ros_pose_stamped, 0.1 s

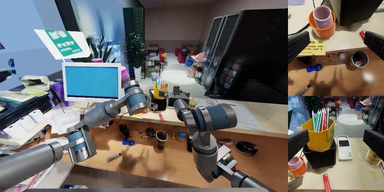R 560 -167 532, 95 -14 -30, -15 -99 0, 93. L 565 -18 394, 60 -18 -78, -28 -96 1, 92. Base. Camera 47 0 839, 83 0 -56, 0 -100 -1
right_pose: {position: {x: 0.5603, y: -0.1669, z: 0.5324}, orientation: {x: 0.803, y: -0.060, z: 0.592, w: 0.042}}
right_gripper: {position: 0.0925}
left_pose: {position: {x: 0.5654, y: -0.0180, z: 0.3936}, orientation: {x: 0.935, y: -0.130, z: 0.326, w: 0.050}}
left_gripper: {position: 0.0924}
base: {forward: 0.0000, left: 0.0000, turn_left: 0.000}

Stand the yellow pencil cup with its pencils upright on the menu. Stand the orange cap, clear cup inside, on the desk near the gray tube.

right_pose: {position: {x: 0.5603, y: -0.1668, z: 0.5324}, orientation: {x: 0.803, y: -0.061, z: 0.591, w: 0.042}}
left_pose: {position: {x: 0.5653, y: -0.0182, z: 0.3938}, orientation: {x: 0.935, y: -0.130, z: 0.326, w: 0.050}}
base: {forward: 0.0091, left: 0.0027, turn_left: 0.003}
